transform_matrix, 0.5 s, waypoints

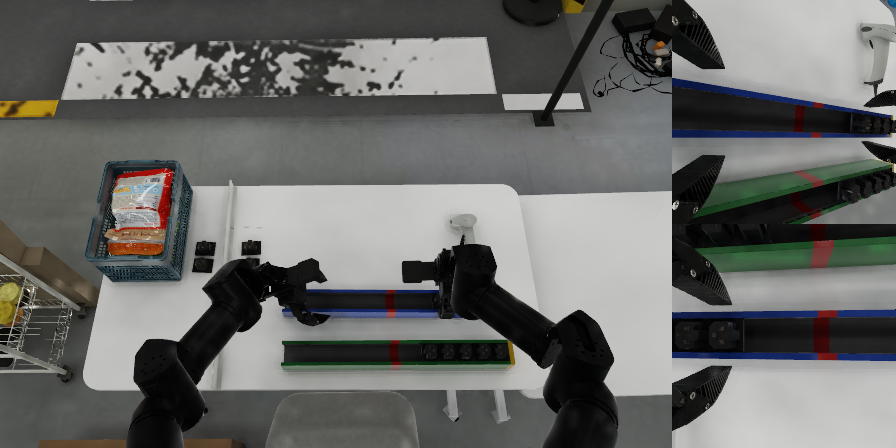R 486 -263 67, 0 1 -100, 100 -5 0, 72. L 499 26 54, 3 -62 -79, -100 -5 0, 94. Camera 70 6 1362, 45 0 -90, -4 -100 -1
right matrix: 0.046 0.999 0.003 0.486 0.999 -0.046 0.006 -0.263 0.006 0.002 -1.000 0.067; gripper: 0.072
left matrix: 0.040 -0.999 0.029 0.499 -0.784 -0.049 -0.619 0.026 0.619 0.003 -0.785 0.054; gripper: 0.094

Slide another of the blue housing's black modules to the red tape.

right matrix: 0.046 0.999 0.003 0.486 0.999 -0.046 0.007 -0.263 0.008 0.003 -1.000 0.066; gripper: 0.073
left matrix: -0.032 -0.999 -0.026 0.499 -0.787 0.041 -0.616 0.023 0.617 0.001 -0.787 0.046
